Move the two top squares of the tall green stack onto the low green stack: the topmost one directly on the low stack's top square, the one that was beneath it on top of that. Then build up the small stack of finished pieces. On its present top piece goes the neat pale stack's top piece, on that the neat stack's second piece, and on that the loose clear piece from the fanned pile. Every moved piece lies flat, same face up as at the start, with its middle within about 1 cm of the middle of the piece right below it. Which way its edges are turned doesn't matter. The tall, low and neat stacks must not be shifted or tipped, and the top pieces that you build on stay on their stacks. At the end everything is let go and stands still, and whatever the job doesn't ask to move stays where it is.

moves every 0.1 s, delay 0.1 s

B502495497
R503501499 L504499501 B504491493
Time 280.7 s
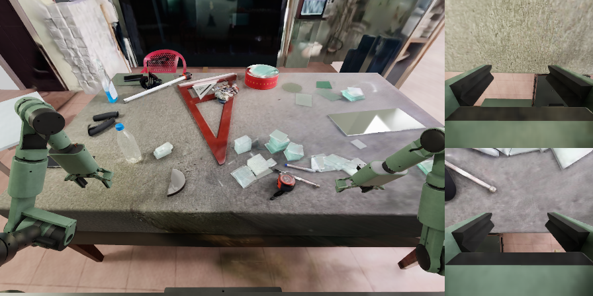C545 R614651348500597526600500498077e633633286 L387648351500600503600500500077e371624306 E500545

R503501499 L504499501 B505486489
R502501499 L503500501 B507483487
L503500501 B507482486
L502500501 B507482485
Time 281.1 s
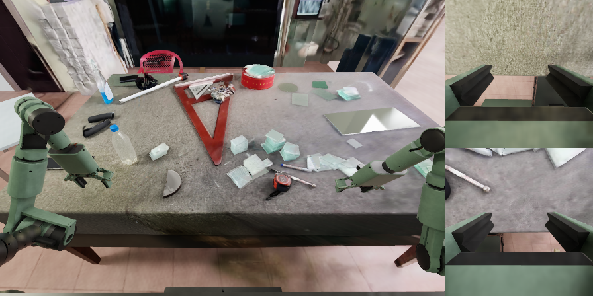C544 R614647344501597526600500498077e631629283 L386644348500600503600500499077e369620303 E500545

L502500501 B508482485
L503500501 B508482485
L503499501 B508481485
L503499500 B508481485
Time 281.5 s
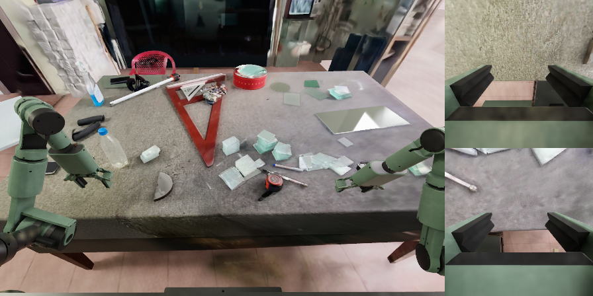C544 R617652348501597526600500498077e635633287 L390648352500600503600500499077e373625307 E500545

B507481485
B507482485
B508482485
B508482486
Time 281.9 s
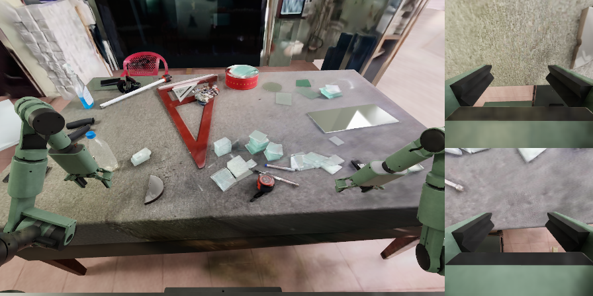C544 R616656346501597526600500497077e633637284 L389653351500600503600500499077e372629305 E500545

B508482486
B508482485
B508482485
B508482485
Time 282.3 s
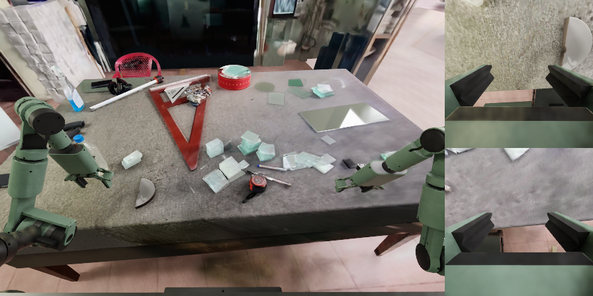C545 R613652347501597526600500498077e631633285 L386648350500600503600500499077e369625305 E500545

B508481485
B507481485
B507481485
B508482485
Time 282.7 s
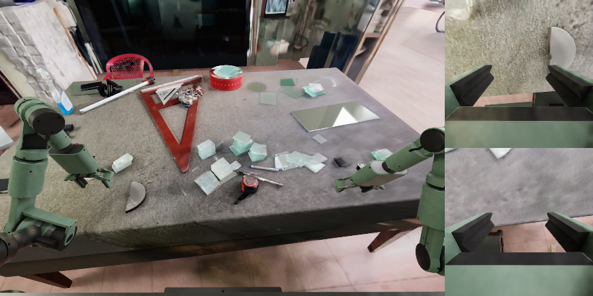C544 R615653346501597526600500498077e633634284 L389649349500600503600500499077e371626304 E500545

B508482485
B508482485
B508482486
B508482486
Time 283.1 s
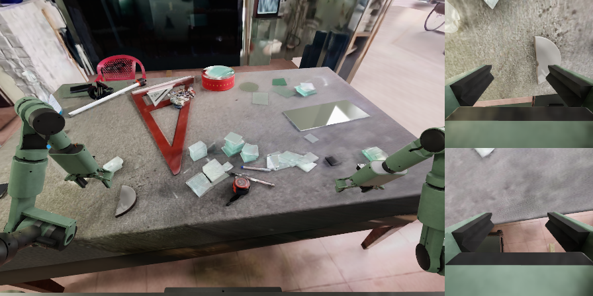C544 R615651349501597526600500498077e633632287 L389647352500600503600500499077e372624307 E500545

B508482485
B508482485
B508482485
B508482485
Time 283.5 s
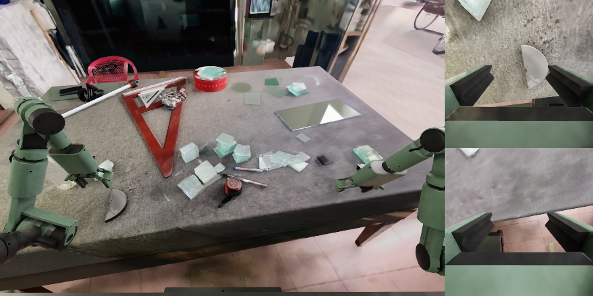C544 R615653350500597526600500498077e632635288 L388650352500600503600500500077e371626306 E500545

B508482485
B507482485
B507482485
B508482485
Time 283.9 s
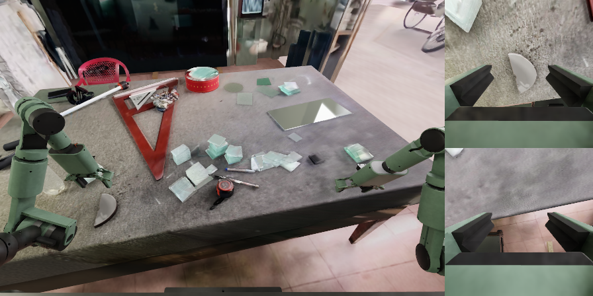C545 R616653348500597526600500498077e634634287 L389649350500600503600500500077e373626305 E500545

B508482486
B508482486
B508482485
B508482485
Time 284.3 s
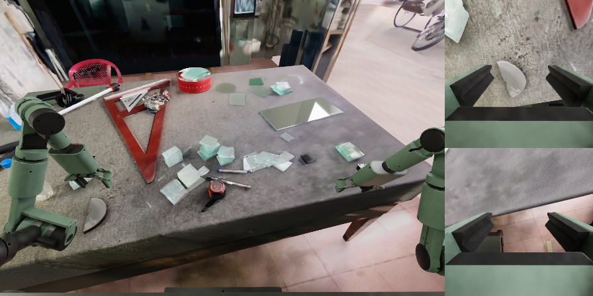C544 R613650348501597526600500498077e631631287 L387647352500600503600500499077e370623306 E500545

B508482485
B508482485
B508482485
B508482485
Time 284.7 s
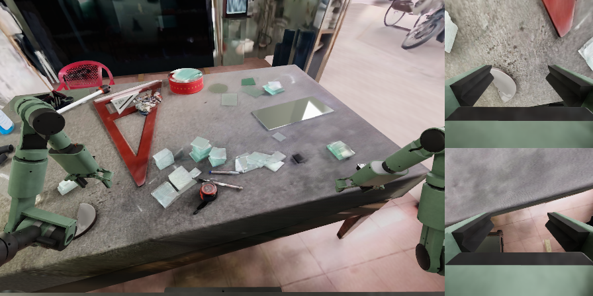C545 R619654342501597526600500498077e636635281 L392651346500600503600500499077e375627300 E500545

B508482485
B508482486
B508481486
B508481485
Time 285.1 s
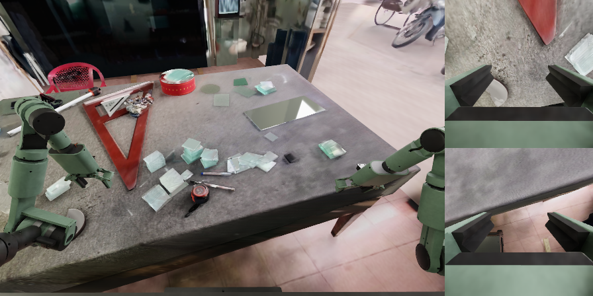C544 R615653353501597526600500498077e633634291 L388650356500600503600500499077e372626311 E500545

B508481485
B508482485
B508482485
B508482485
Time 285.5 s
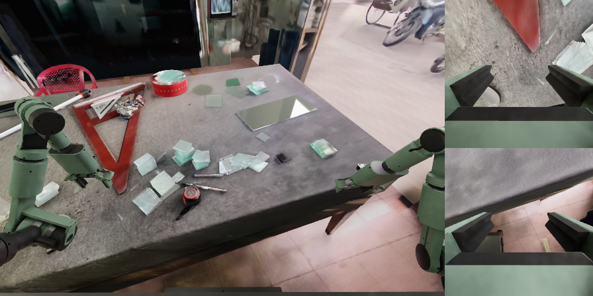C544 R614651349501597526600500497077e631632287 L387647353500600503600500499077e370624308 E500545

B508482485
B508482485
B508482485
B508482485
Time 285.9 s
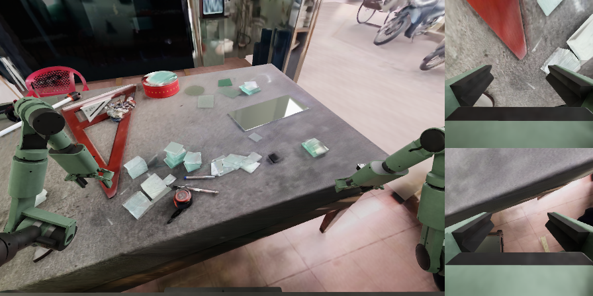C544 R616650349500597526600500498077e634632288 L389647351500600503600500500077e373623306 E500545

B508482485
B508482486
B506487490
B504492493
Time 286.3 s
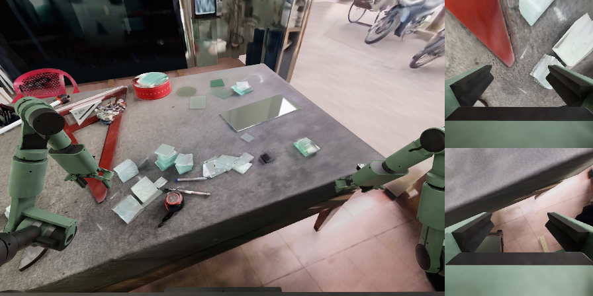C544 R615651347500597526600500498077e632633286 L388648349500600503600500500077e370624303 E500545

hold
hold
hold
hold
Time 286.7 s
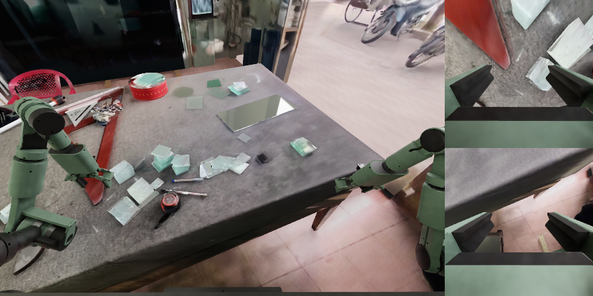C545 R614649344500597526600500500077e633631283 L387646344500600503600500501077e371622299 E500545

hold
L503499504500498500500
L506498508500496500500
L513495516500492500500
L519493522500488500500e510488519
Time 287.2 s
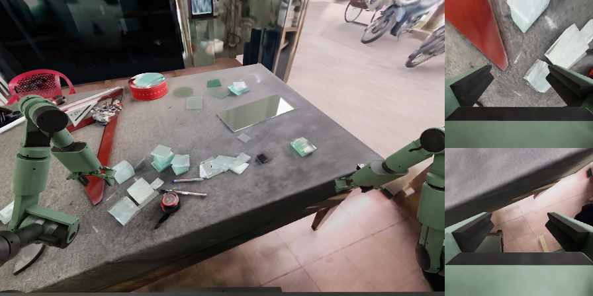C545 R614649344500597526600500500077e633631283 L389645346500600503600500506077e374621301 E500545

L527491530500482499500e517485524
L531491535500476499500
L536492540500471499500
L538493542499468499500
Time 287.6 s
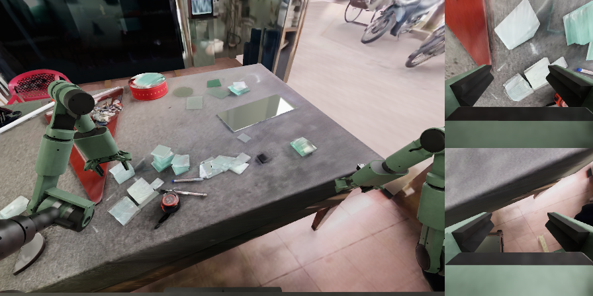C545 R614649344500597526600500500077e633631283 L401642360500600503592499538077e384615311 E500545

L538495542499468500500
L538497542499467500500
L537498540500470499500e532473520
L535498539500474500500e527471519
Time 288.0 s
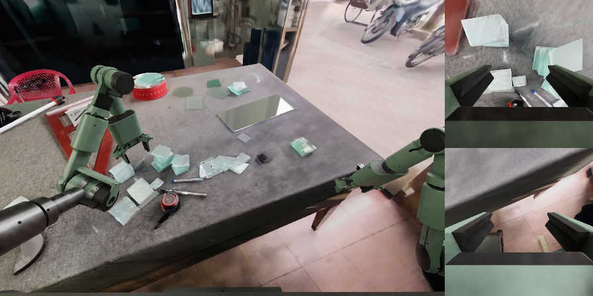C545 R614649344500597526600500499077e633631283 L417641378500600501561500579077e401606321 E500545

L529501534499479500500
L526503529500484499500
L517510518500490500500
L509516509500495500500
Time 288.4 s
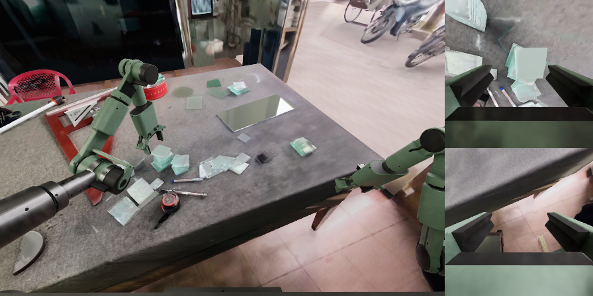C545 R614649344500597526600500499077e633631283 L428643392500600500535500594077e410596327 E500545

L503514503
L500510501
L500505500
hold
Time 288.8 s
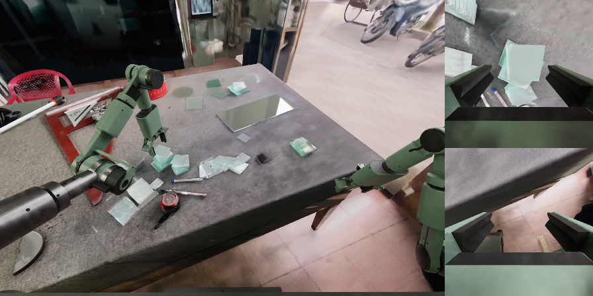C545 R614649344500597526600500500077e633631283 L430648394500600500532500595077e411596327 E500545

hold
hold
L500502503
L499504506
L499507506500501500500
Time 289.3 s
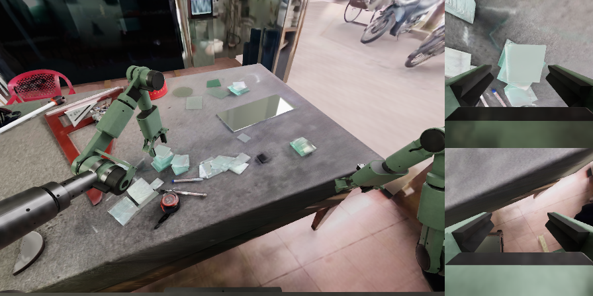C545 R614649344500597526600500500077e633631283 L430649394500600500532500595077e411596327 E500545

L500509505500502500500
L500508503
L500507501
L500505500
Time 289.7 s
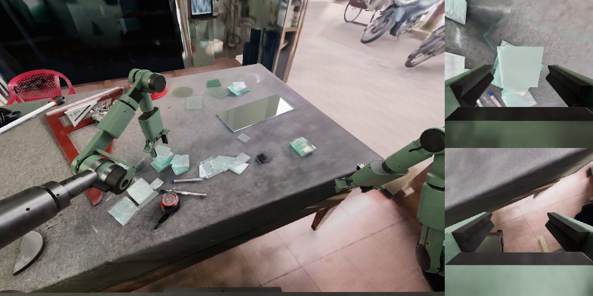C545 R614649344500597526600500500077e633631283 L430652396500600500533500594077e411596327 E500545

L500503500
hold
Le495499501
Le495499501
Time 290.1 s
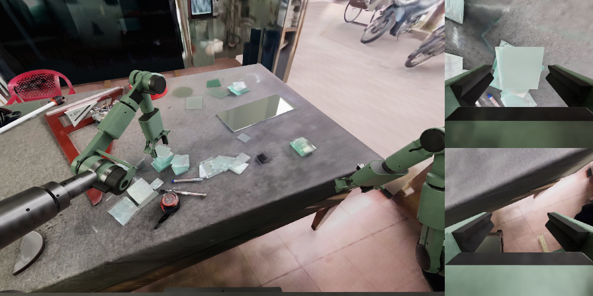C545 R614649344500597526600500500077e633631283 L430653396500600500534500594077e411596327 E500545

hold
hold
hold
L499500500500500500483
L499500500500500500483
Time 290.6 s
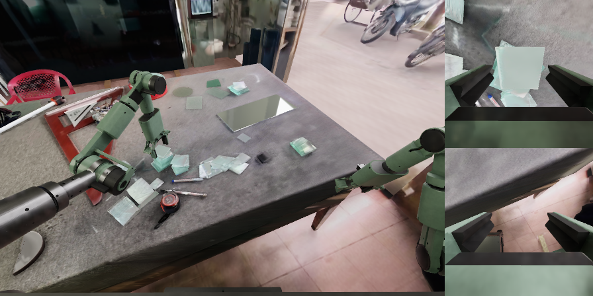C545 R614649344500597526600500500077e633631283 L430653396500600500534500594075e410596327 E500545

L500500500500500500487
hold
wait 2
L500500499500500500507
hold
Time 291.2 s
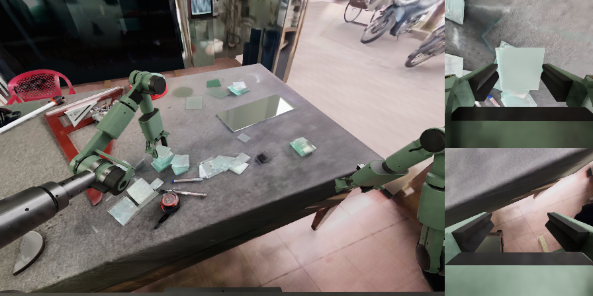C545 R614649344500597526600500500077e633631283 L430653396500600500533500594063e410596327 E500545

hold
hold
L502495500
L503490499
L516490493500501500500
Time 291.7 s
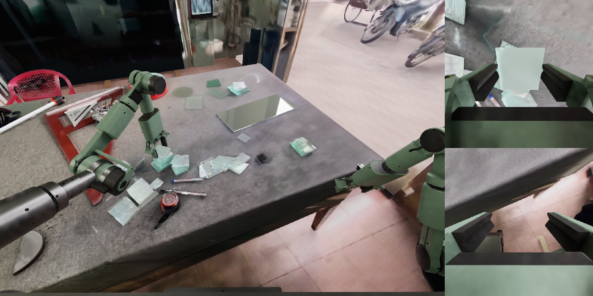C545 R614649344500597526600500500077e633631283 L430652396499600500533500594064e411596327 E500545

L529491488
L536496486500503500500
L538499485500503500500
L533501486500502500500
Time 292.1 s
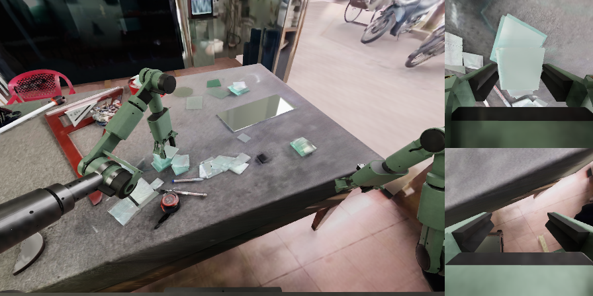C545 R614649344500597526600500500077e633631283 L442650391500600500536500593064e417596326 E500545

L526503489e507500497
L516505493e499500500
L507507497499502500500
L502504499
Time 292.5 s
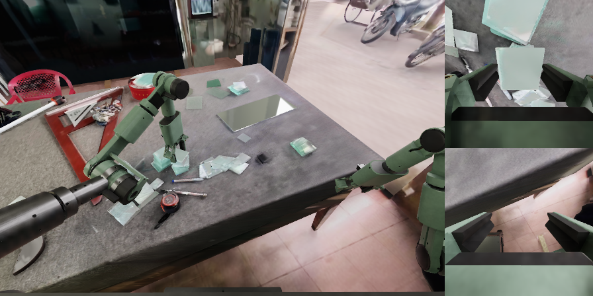C545 R614649344500597526600500500077e633631283 L452651387500600500537500593064e421597325 E500545

hold
hold
hold
L500505500
L499510501
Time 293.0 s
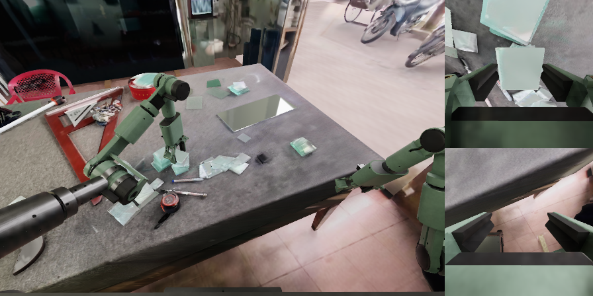C545 R614649344500597526600500500077e633631283 L452652387499600500538500593064e420597324 E500545

L499512501
L500513500
L500509500e492503500
L500506500e490501501
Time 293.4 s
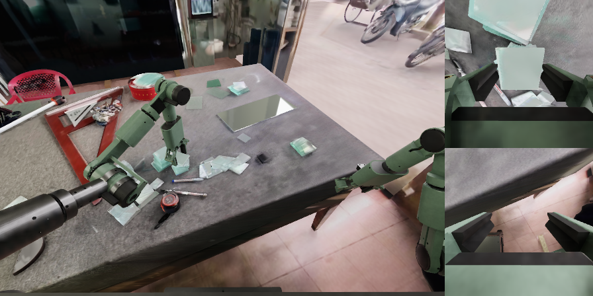C545 R614649344500597526600500500077e633631283 L452656388500600500538500593064e420598324 E500545

L498503500
hold
hold
hold
